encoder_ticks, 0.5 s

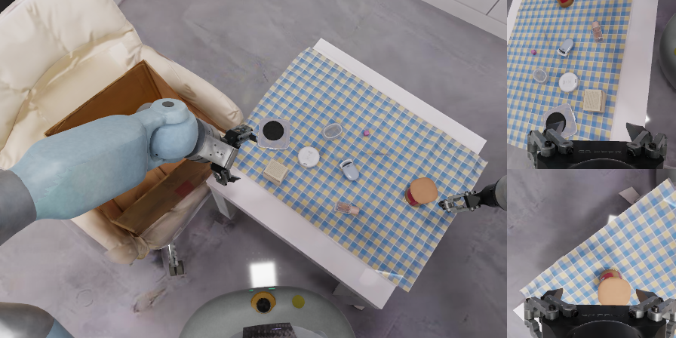R joints -71 -51 -4 114 -64 23 17, 324 -474 150, 17 2 -99, -18 98 -1, 103. L joints 109 65 -68 -103 -54 0 33, 456 2 182, 8 -44 -90, -80 51 -32, 90. Camera 171 18 1075, 28 -3 -96, -10 -99 0
1238,1463,2002,3348,1318,2311,2239,103,3285,2784,1276,876,1434,2045,2425,90

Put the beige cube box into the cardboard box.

1238,1463,2002,3348,1318,2311,2239,103,3416,2936,1250,1090,1389,2004,2563,75
